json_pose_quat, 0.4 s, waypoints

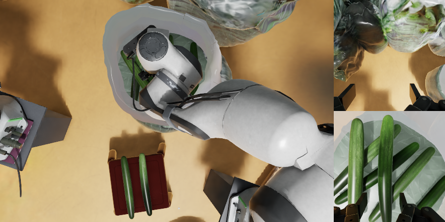R 349 31 515, 8 -3 -100, 86 -51 8, 58. L 350 536 888, 46 2 -89, 2 -100 -2, 88. Camera 169 -14 1431, 5 -4 -100, 35 -94 6
{"right": {"position": [0.349, 0.031, 0.515], "rotation": [0.031, 0.869, 0.493, 0.027], "gripper": 0.058}, "left": {"position": [0.350, 0.536, 0.888], "rotation": [0.011, -0.972, -0.005, -0.236], "gripper": 0.088}}

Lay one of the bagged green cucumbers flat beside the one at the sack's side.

{"right": {"position": [0.361, 0.045, 0.444], "rotation": [0.034, 0.871, 0.489, 0.030]}}
